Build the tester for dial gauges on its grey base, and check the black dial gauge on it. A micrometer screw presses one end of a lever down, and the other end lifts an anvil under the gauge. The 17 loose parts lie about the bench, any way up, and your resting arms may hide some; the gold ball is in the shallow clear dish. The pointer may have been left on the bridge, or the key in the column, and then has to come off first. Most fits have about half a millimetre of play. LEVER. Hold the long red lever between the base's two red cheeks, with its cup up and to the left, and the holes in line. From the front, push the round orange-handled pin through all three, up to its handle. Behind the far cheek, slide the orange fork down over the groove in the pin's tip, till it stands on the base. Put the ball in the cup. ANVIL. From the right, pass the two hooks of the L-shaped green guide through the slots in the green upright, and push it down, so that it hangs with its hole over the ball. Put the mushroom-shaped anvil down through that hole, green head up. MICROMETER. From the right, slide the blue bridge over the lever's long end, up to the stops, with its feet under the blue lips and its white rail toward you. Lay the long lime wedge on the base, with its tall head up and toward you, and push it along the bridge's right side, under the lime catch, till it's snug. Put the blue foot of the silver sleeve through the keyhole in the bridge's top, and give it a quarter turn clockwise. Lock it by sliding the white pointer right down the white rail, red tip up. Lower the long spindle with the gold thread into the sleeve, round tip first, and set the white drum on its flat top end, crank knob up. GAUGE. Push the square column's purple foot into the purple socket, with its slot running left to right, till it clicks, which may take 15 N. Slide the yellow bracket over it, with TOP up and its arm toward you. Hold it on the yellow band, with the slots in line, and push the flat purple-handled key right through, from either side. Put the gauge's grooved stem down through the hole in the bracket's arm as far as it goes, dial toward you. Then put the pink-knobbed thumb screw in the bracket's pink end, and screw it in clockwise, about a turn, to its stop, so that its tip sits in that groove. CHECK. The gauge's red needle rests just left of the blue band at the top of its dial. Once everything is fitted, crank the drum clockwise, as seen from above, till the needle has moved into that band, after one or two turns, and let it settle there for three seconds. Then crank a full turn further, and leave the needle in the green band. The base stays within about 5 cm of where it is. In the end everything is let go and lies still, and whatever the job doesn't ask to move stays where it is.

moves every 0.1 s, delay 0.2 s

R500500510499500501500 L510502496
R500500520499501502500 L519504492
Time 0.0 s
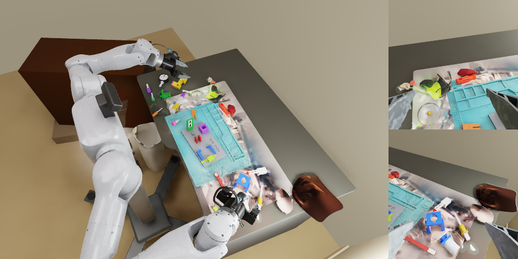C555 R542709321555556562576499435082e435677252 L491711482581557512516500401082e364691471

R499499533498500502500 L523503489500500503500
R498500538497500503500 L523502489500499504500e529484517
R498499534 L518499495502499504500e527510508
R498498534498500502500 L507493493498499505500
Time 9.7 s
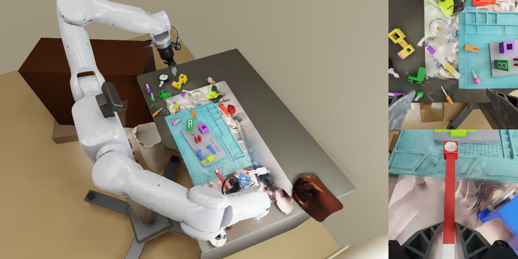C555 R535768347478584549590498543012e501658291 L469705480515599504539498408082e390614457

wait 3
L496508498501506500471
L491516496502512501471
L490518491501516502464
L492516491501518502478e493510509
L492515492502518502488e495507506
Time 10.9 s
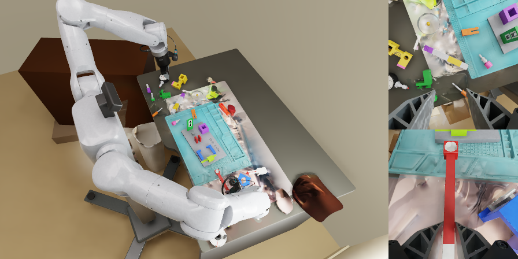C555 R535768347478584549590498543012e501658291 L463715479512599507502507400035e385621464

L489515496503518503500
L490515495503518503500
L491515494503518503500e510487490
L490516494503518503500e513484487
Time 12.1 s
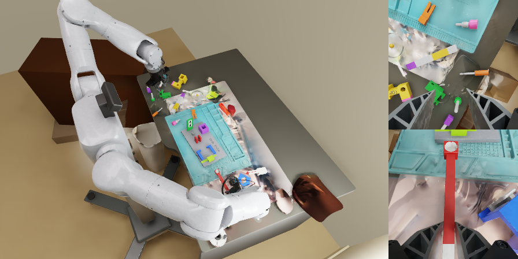C555 R535768347478584549590498543012e501658291 L455731474512599512429517432035e389617460

L489517494503518504500
L489517494503518504500
L488518494503518504500
L488518494502518504500
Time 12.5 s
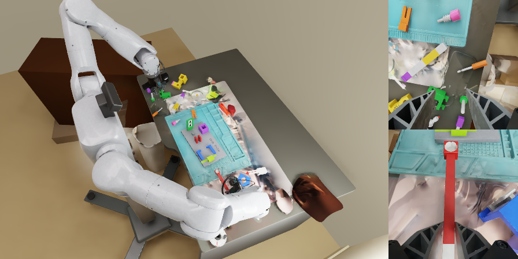C555 R535768347478584549590498543012e501658291 L451737473511598514413517454035e392616460

L488518493502518504500
L489517494503518503500
L488518493502518503500
L488518493502518504500
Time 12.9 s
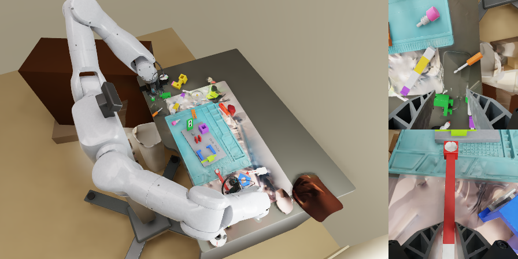C555 R535768347478584549590498543012e501658291 L448743472512598517403515480035e396616460

L488518494503518504500
L489517493503518504500
L488517493502518504500
L488517493502518504500
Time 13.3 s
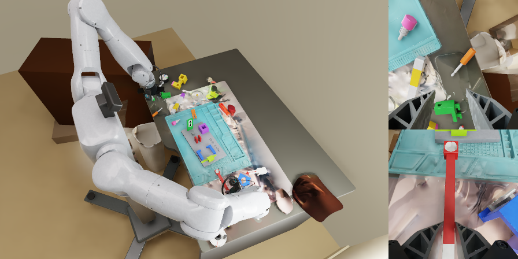C555 R535768347478584549590498543012e501658291 L446749471514597519401512507035e401616460

L487518493502518504500
L488518493502518504500
L488518493503518504500
L488518493503518504500
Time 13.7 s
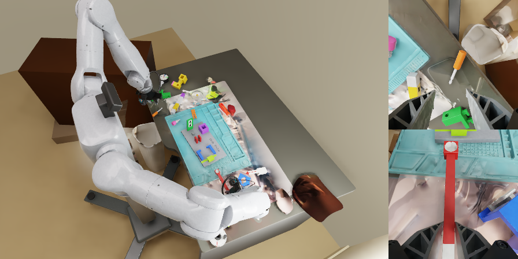C555 R535768347478584549590498543012e501658291 L443755469515597519406508534035e408618460

L487518492502517504500
L490512494501510503500
L492511495500505502500
L495511497500503501500
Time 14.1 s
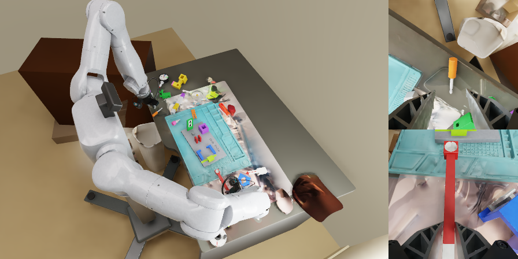C555 R535768347478584549590498543012e501658291 L440760468517597520417503556035e416621461

L494512497499503501500
L496510497499503501500
L496510497
L497510497500502501500
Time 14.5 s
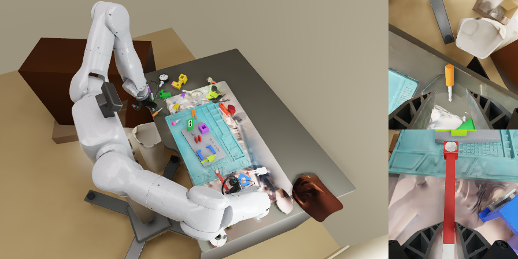C555 R535768347478584549590498543012e501658291 L438764467517597520420501560035e420624462

L497510497
L497507497
L498504498
L499502498
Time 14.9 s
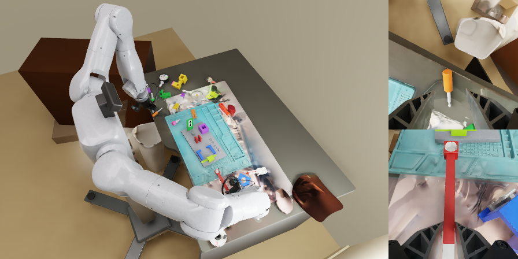C555 R535768347478584549590498543012e501658291 L438766467516597520422500562035e422626463

L498502498
L498502497
L498502497
L499502498
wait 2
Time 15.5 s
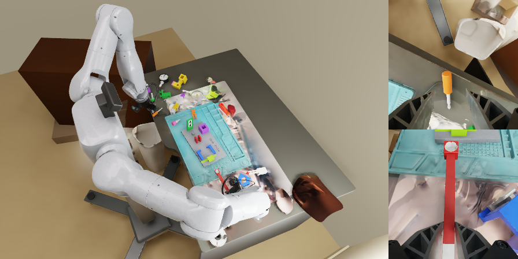C555 R535768347478584549590498543012e501658291 L437767467516597520422500562035e422627464

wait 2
L503508501497500503500
L507517502494499505500
L508522505496499503500
L505524505
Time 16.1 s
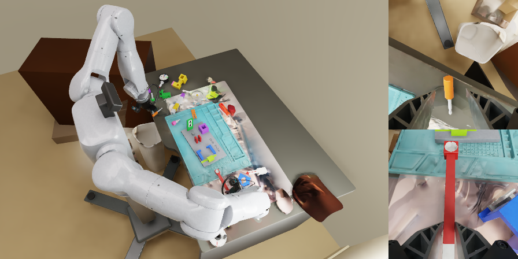C555 R535768347478584549590498543012e501658291 L438769466513598516421500562035e423629464

L500519503
L500512502
L500505501500500500465
L501502500500500500465
